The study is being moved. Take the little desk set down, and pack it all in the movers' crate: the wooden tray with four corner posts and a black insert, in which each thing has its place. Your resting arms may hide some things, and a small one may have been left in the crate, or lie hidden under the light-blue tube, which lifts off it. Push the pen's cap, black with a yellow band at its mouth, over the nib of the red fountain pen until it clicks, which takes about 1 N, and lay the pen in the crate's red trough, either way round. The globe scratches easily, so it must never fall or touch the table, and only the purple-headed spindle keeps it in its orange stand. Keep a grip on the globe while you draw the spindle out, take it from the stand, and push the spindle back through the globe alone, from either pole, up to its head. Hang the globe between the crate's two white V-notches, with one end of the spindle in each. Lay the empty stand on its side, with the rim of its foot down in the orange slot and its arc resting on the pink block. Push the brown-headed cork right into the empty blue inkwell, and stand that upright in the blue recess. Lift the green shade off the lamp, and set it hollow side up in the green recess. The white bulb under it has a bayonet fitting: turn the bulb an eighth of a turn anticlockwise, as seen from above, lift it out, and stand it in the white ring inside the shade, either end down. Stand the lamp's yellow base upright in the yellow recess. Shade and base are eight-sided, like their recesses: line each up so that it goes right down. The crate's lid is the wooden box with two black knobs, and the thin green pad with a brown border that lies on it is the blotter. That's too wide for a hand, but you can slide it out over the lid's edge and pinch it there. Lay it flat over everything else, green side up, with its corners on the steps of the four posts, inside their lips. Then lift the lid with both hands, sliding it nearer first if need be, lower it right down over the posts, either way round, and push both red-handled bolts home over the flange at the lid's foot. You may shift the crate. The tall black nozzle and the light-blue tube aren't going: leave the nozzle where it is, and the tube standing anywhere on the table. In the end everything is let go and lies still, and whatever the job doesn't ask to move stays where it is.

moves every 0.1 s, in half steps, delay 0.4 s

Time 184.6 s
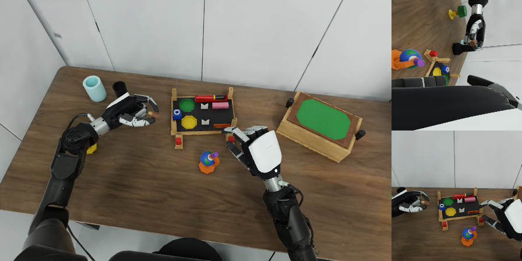C561 R517658332420539545474409532032e572691240 L471666353591481464534488593018e404681279

R448486522511496505500e480492551 L548482480477512478490
R458494517506498501500e493490541 L537484486484508486490e499496506
R469498514 L525490489491506493490
R483498508 L511496495
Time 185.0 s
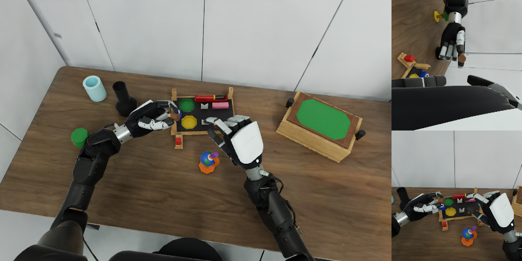C561 R506652337416529546477404518032e568691251 L485658347575444464542499591018e414686278

R493498505 L504498500
R498496502
R498496502
R498496500
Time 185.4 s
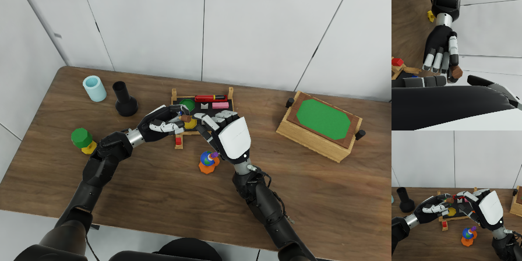C561 R499652339415527545477404514032e565690257 L492656344566432467548504588018e416686279

R498496500
hold
hold
hold
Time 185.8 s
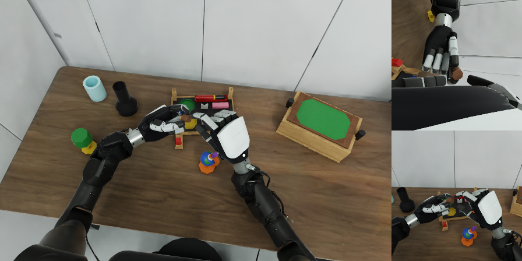C561 R498652340415527545477404514032e565690258 L492656344566432467548504588018e416686279

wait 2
R491502507
R483506512
R479508512498500498500
R483506510
R487504508
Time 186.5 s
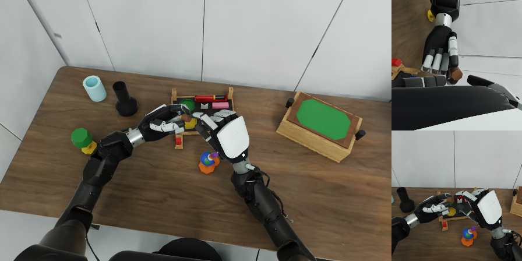C561 R498652340415526546477404514032e564690259 L492655344566433467548504588018e416686279

R487506508
R485506508e499496512
R485506508e497496512
R491504505
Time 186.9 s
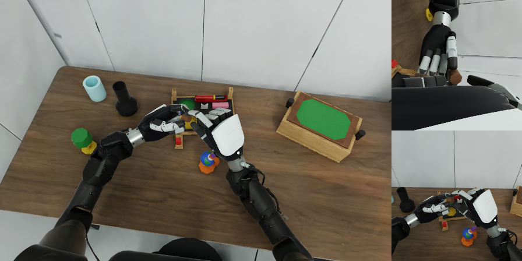C561 R495652342415527546477404514032e562689260 L492655344566433467548504588018e416686279

R498502504498500500464
R500500500498500500464
R500500500500500500486
R500502502500500500486
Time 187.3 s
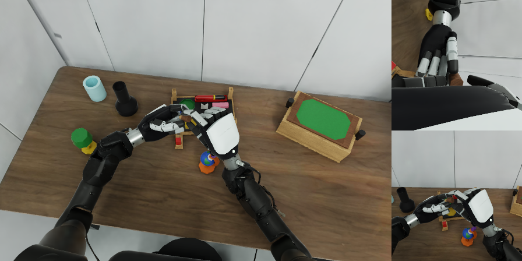C561 R492654343416528546476404514032e561689262 L492655344566433467548504588018e416686279

R500502502498500500486
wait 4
L500500500500500500533
L500500500500500500533
L500500500500500500519
L500500500500500500506
hold
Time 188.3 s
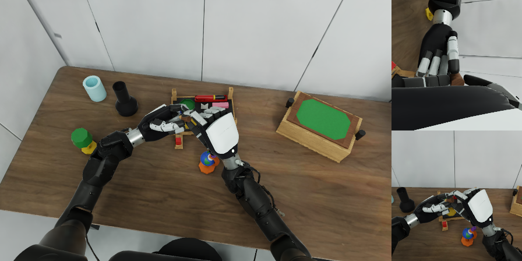C561 R492654343416528546476404515020e561689262 L492655344566432467548503588020e416686279

hold
hold
hold
hold
